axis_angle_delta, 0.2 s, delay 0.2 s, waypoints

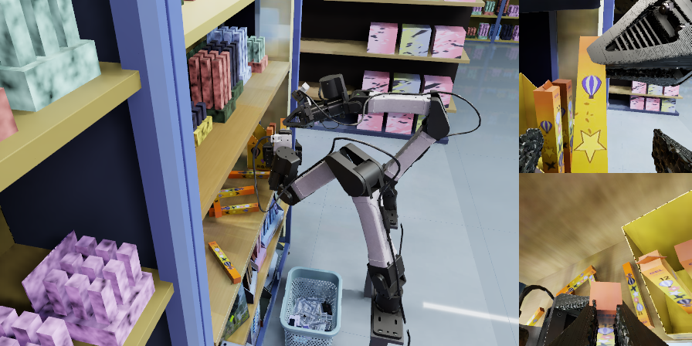R 367 -191 191, 90 31 -31, 6 -79 -62, 13. L 363 -149 139, 10 -98 17, -99 -10 3, 77. Camera 147 1055 783, 21 -82 -53, -97 -24 0

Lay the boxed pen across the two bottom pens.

right position: 0.0 -0.1 0.0; rotation: -0.12 -0.77 0.63 0.4; gripper: 0.0
left position: 0.0 0.0 0.8; rotation: -0.69 -0.42 0.59 1.4; gripper: 3.8
